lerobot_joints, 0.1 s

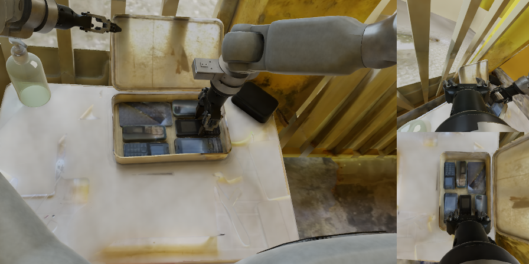R joints -154 -82 74 66 63 -28 -38, 533 -32 20, 0 14 -99, 100 1 0, 53. L joints 150 49 -70 -58 -120 15 36, 709 203 186, 47 -64 -60, -52 -75 39, 84. Camera 5 206 861, 50 -23 -83, -13 -97 19
{"right_j1.pos": -154.3, "right_j2.pos": -82.1, "right_j3.pos": 74.2, "right_j4.pos": 65.7, "right_j5.pos": 62.7, "right_j6.pos": -27.7, "right_j7.pos": -37.9, "right_grip.pos": 52, "left_j1.pos": 149.7, "left_j2.pos": 48.9, "left_j3.pos": -70.1, "left_j4.pos": -58.1, "left_j5.pos": -119.7, "left_j6.pos": 14.6, "left_j7.pos": 36.3, "left_grip.pos": 83}

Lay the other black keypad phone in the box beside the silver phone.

{"right_j1.pos": -154.3, "right_j2.pos": -82.0, "right_j3.pos": 74.2, "right_j4.pos": 65.7, "right_j5.pos": 62.7, "right_j6.pos": -27.7, "right_j7.pos": -38.2, "right_grip.pos": 62, "left_j1.pos": 149.7, "left_j2.pos": 48.9, "left_j3.pos": -70.1, "left_j4.pos": -58.1, "left_j5.pos": -119.7, "left_j6.pos": 14.6, "left_j7.pos": 36.3, "left_grip.pos": 83}
